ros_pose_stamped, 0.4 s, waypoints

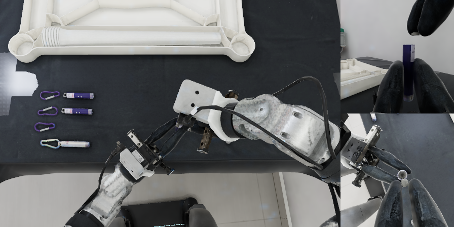R 276 -70 178, 23 52 -82, 91 -41 0, 8. L 277 -49 134, 55 -76 35, -81 -59 1, 12. Camera 149 -8 719, 26 -5 -96, -11 -99 3
right_pose: {position: {x: 0.2760, y: -0.0704, z: 0.1783}, orientation: {x: -0.801, y: -0.518, z: -0.251, w: 0.163}}
right_gripper: {position: 0.0076}
left_pose: {position: {x: 0.2771, y: -0.0495, z: 0.1344}, orientation: {x: 0.510, y: -0.257, z: 0.730, w: 0.375}}
left_gripper: {position: 0.0115}

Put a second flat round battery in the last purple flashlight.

right_pose: {position: {x: 0.2774, y: -0.0640, z: 0.1752}, orientation: {x: -0.798, y: -0.522, z: -0.251, w: 0.165}}
right_gripper: {position: 0.0050}
left_pose: {position: {x: 0.2772, y: -0.0494, z: 0.1346}, orientation: {x: 0.510, y: -0.256, z: 0.730, w: 0.375}}
left_gripper: {position: 0.0000}
